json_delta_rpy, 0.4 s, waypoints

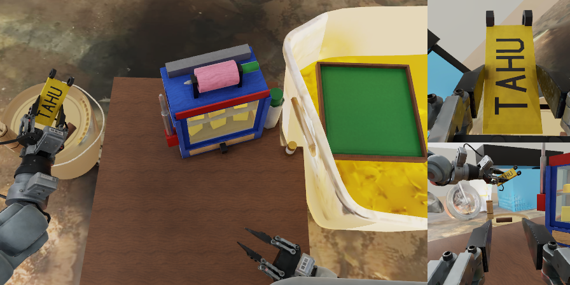R 231 15 139, 48 87 14, 87 -48 0, 33. L 502 467 219, 99 7 -11, -3 -73 -69, 50. Camera 94 79 969, 40 1 -92, 4 -100 0

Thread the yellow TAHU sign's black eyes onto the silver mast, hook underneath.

{"right": {"position": {"x": 0.0, "y": 0.0, "z": 0.1}, "rotation": {"roll": 0.0, "pitch": 0.0, "yaw": -0.1}, "grip": 0.34}, "left": {"position": {"x": -22.4, "y": -58.4, "z": 66.5}, "rotation": {"roll": 17.0, "pitch": -5.0, "yaw": -16.0}, "grip": 0.09}}
